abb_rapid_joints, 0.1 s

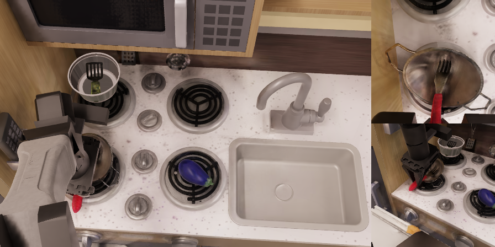R joints 15 101 61 -35 2 21, 305 92 42, 26 3 -97, -11 -99 -6, 14. Camera 18 -122 870, 47 2 -88, 4 -100 0
MoveAbsJ [14.9,100.6,61.0,-35.5,1.8,21.3], vmax, fine, tool0;
g_MoveTo 14.1;

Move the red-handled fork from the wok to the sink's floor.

MoveAbsJ [15.0,99.8,61.6,-36.4,2.2,21.4], vmax, fine, tool0;
g_MoveTo 0.0;
